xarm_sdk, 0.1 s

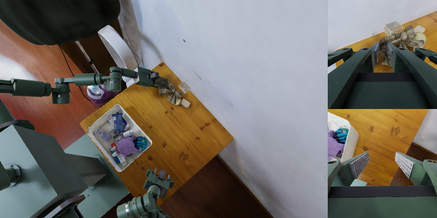R 369 -315 172, 23 11 -97, 42 -91 0, 65. L 728 89 53, 63 -39 -67, -50 -86 3, 18. Camera 391 -299 1239, 18 21 -96, 77 -64 0
right.set_servo_cartesian([369.3, -314.9, 171.7, 180.0, -14.8, 25.1])
right.set_gripper_position(648)
left.set_servo_cartesian([727.6, 89.0, 52.7, 177.2, -47.9, -28.2])
left.set_gripper_position(182)

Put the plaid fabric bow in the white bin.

right.set_servo_cartesian([369.3, -314.9, 171.8, 179.9, -14.8, 25.0])
right.set_gripper_position(660)
left.set_servo_cartesian([720.3, 88.6, 80.1, 177.2, -48.0, -28.2])
left.set_gripper_position(0)
